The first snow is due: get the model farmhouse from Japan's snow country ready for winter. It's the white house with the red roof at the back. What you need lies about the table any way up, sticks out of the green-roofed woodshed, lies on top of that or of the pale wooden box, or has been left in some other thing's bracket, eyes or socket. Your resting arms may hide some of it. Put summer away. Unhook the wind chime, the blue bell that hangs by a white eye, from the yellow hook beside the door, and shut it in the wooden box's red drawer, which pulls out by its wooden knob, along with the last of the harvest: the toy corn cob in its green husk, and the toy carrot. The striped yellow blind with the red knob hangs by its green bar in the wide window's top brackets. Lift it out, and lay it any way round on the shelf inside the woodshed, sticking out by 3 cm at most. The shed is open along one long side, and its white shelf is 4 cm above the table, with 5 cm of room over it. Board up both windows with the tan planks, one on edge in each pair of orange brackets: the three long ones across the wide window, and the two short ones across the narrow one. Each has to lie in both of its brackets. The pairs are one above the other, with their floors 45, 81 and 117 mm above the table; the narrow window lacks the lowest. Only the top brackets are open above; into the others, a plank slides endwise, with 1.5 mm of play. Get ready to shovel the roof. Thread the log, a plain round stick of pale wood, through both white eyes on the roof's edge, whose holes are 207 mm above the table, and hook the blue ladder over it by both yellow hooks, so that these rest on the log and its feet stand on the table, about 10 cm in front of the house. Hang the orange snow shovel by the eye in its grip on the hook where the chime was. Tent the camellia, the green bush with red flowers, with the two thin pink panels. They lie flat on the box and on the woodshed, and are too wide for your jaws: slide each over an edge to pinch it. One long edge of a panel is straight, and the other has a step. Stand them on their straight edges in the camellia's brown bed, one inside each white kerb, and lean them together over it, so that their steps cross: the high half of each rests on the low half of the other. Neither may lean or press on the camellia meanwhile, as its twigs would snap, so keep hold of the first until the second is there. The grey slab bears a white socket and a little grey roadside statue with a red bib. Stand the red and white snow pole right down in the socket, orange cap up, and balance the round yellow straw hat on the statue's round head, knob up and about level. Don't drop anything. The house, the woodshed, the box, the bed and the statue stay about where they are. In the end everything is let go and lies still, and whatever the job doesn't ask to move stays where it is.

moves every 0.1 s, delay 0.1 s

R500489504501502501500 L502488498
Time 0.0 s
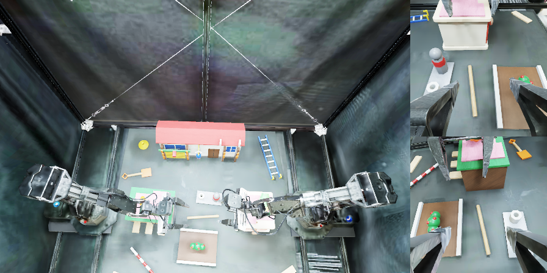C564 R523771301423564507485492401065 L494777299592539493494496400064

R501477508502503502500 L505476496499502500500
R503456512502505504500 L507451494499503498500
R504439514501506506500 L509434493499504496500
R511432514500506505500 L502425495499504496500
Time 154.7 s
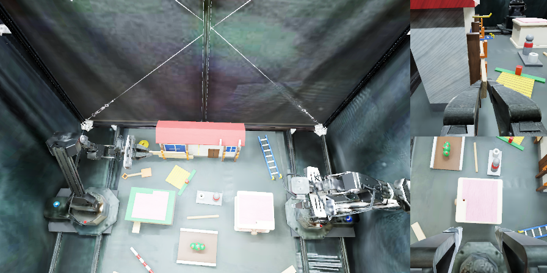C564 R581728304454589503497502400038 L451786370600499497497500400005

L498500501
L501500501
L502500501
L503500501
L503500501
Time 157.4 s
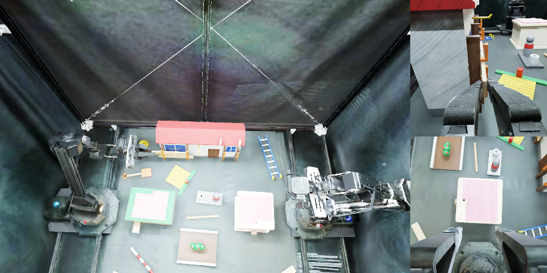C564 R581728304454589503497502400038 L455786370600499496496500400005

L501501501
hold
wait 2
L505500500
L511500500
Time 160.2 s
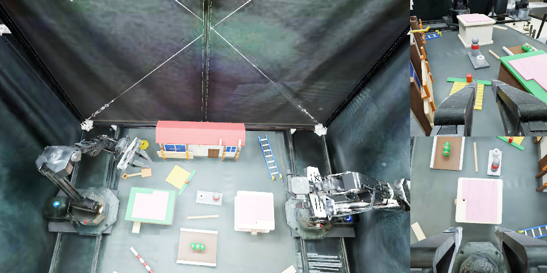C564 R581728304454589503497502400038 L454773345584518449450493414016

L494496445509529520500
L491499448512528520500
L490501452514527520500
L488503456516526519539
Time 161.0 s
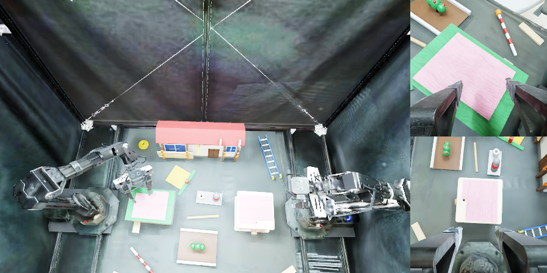C564 R581728304454589503497502400038 L447774311519568429413479456055

L492496470528521510500
L494496471530519506500
L495496470531517503500
L495502472531515498500
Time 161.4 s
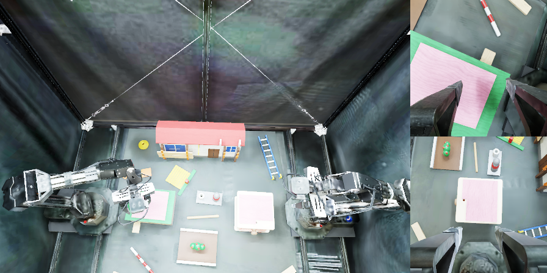C564 R581728304454589503497502400038 L443773299495589455406480471055

L494507474530514494500
L494519479530515493500
L491529483531516495500
L493535489532518497500
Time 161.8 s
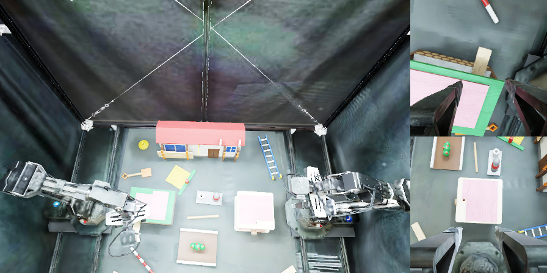C564 R581728304454589503497502400038 L440777291495599486402493481055

L496537493532519498500
L499532496528517499500
L501527497524515498500
L502519499518511498500
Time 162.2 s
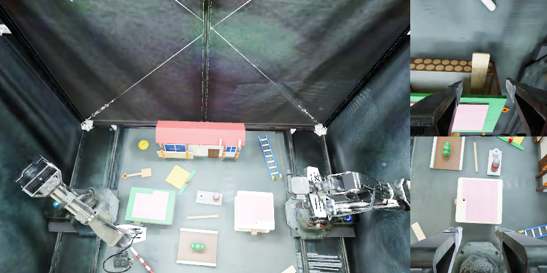C564 R581728304454589503497502400038 L438789287498598522400498500055

L502514500513508498500
L502508501507505499500
L502504502503502499500
L501503503
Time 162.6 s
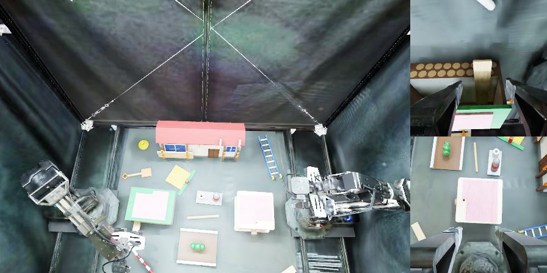C564 R581728304454589503497502400038 L438793286502594535400499509055

L501502502
L500502502
L500502502
L501502501
hold
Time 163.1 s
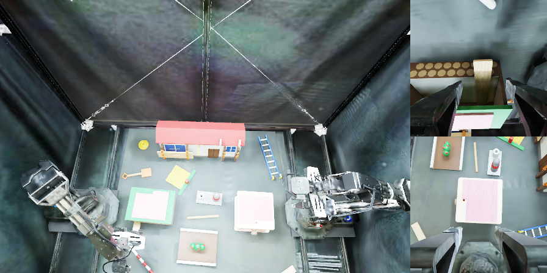C564 R581728304454589503497502400038 L438793286503593535400499509055

hold
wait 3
L500508504
L500516508501501500500
L501520509
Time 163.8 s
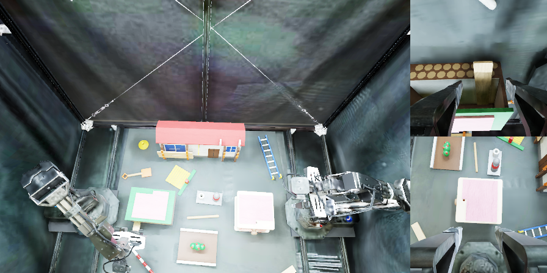C564 R581728304454589503497502400038 L438796287503593536401499510055

L501519509
L501514508
L501511507
L501506504
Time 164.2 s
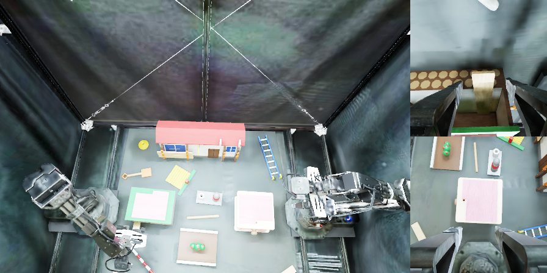C564 R581728304454589503497502400038 L438801289503593536401499511055

L501503502
L500501502500499501492
L500501502500499501492
L500500502500499500484
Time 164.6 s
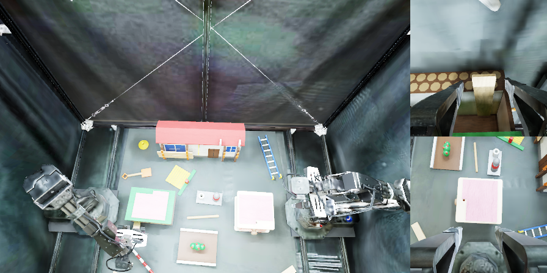C564 R581728304454589503497502400038 L438802290503593536401499510048

L500500501500499500484
L500500501500500500484
L500500501499500500484
L500500501500500500484
